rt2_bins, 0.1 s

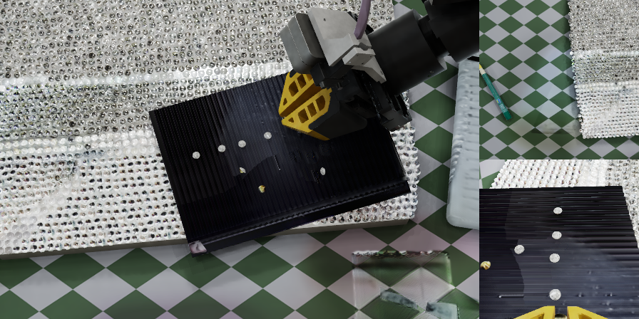R 321 -33 55, -27 82 -50, 95 31 -1, 5. L 267 279 318, 46 2 -89, 2 -100 -1, 94. Camera 8 5 718, 38 1 -93, 0 -100 -1

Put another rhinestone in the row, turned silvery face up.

0 128 128 127 128 128 128 253 128 128 128 128 128 128 0
